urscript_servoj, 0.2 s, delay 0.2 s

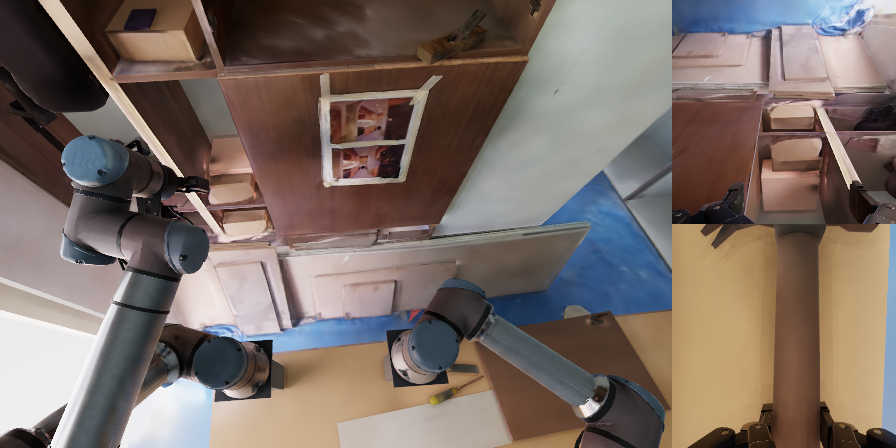R joints -42 -2 60 -149 -90 -226, -393 -892 44, 0 0 -100, -100 -8 0, 38. L joints 72 -126 113 -103 -81 -15, 377 324 868, 47 1 -88, 1 100 2, 87. Camera -101 -26 1489, 49 -2 -87, -7 -100 -2
servoj([-0.7329, -0.0353, 1.0536, -2.5988, -1.5665, -3.9481]) # right
rq_move(145) # right
servoj([1.2560, -2.1986, 1.9702, -1.7960, -1.4061, -0.2575]) # left
rq_move(2) # left

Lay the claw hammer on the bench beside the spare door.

servoj([-0.7334, -0.0078, 1.0289, -2.6001, -1.5662, -3.9484]) # right
rq_move(255) # right
rq_move(0) # left
